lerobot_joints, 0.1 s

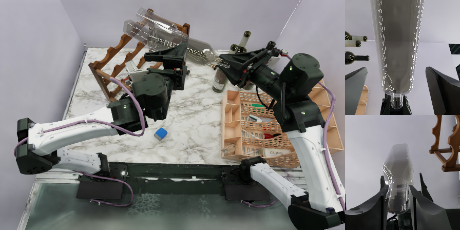R joints 14 51 66 -18 -27 91, 249 -132 443, 76 65 -3, -6 2 -100, 29. L joints -70 73 71 5 -60 -92, 255 -7 438, 99 -16 3, -2 7 100, 85. Camera -146 20 843, 47 -1 -88, 2 -100 2
{"right_j1.pos": 13.9, "right_j2.pos": 50.5, "right_j3.pos": 66.0, "right_j4.pos": -17.9, "right_j5.pos": -26.7, "right_j6.pos": 91.4, "right_grip.pos": 33, "left_j1.pos": -70.3, "left_j2.pos": 73.1, "left_j3.pos": 71.0, "left_j4.pos": 4.8, "left_j5.pos": -60.4, "left_j6.pos": -91.9, "left_grip.pos": 97}

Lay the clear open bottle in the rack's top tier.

{"right_j1.pos": 13.9, "right_j2.pos": 50.5, "right_j3.pos": 66.0, "right_j4.pos": -17.9, "right_j5.pos": -26.7, "right_j6.pos": 91.4, "right_grip.pos": 0, "left_j1.pos": -63.0, "left_j2.pos": 77.4, "left_j3.pos": 74.3, "left_j4.pos": 6.2, "left_j5.pos": -50.4, "left_j6.pos": -90.3, "left_grip.pos": 97}
